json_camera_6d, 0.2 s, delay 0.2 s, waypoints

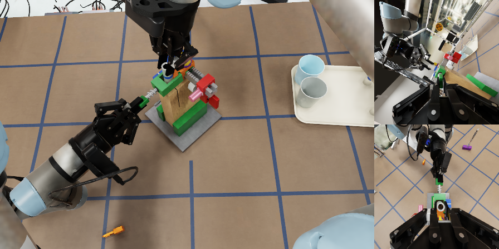R -47 -129 628, -20 62 76, -68 -64 35, 23. L -111 -49 652, 71 -66 23, 42 67 62, 10. Camera 809, -4 -41 -91
{"right": {"position": [-0.047, -0.129, 0.628], "rotation": [-0.703, 0.453, -0.548, -0.684, -0.643, 0.345], "gripper": 0.023}, "left": {"position": [-0.111, -0.049, 0.652], "rotation": [0.561, 0.344, -0.753, 0.420, 0.666, 0.617], "gripper": 0.010}}

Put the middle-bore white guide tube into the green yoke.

{"right": {"position": [-0.046, -0.130, 0.628], "rotation": [-0.704, 0.449, -0.550, -0.684, -0.638, 0.354], "gripper": 0.000}, "left": {"position": [-0.106, -0.052, 0.654], "rotation": [0.562, 0.343, -0.753, 0.425, 0.661, 0.618], "gripper": 0.000}}
